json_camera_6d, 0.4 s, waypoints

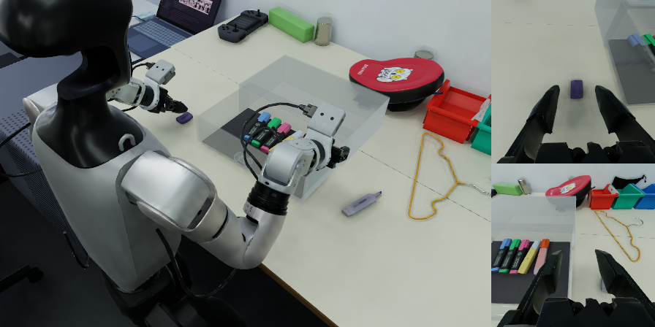R 178 -35 812, 56 -16 81, 78 42 -46, 48. L -174 -150 1022, 53 5 85, 74 46 -49, 51. Camera 667, 0 -71 -70
{"right": {"position": [0.178, -0.035, 0.812], "rotation": [0.268, -0.892, -0.364, 0.781, 0.422, -0.460], "gripper": 0.048}, "left": {"position": [-0.174, -0.150, 1.022], "rotation": [0.416, -0.886, -0.205, 0.740, 0.460, -0.490], "gripper": 0.051}}

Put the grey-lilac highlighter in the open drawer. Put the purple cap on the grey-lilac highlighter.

{"right": {"position": [0.240, 0.054, 0.819], "rotation": [0.518, -0.802, -0.298, 0.562, 0.581, -0.589], "gripper": 0.051}, "left": {"position": [-0.174, -0.150, 1.021], "rotation": [0.416, -0.886, -0.205, 0.739, 0.460, -0.492], "gripper": 0.051}}
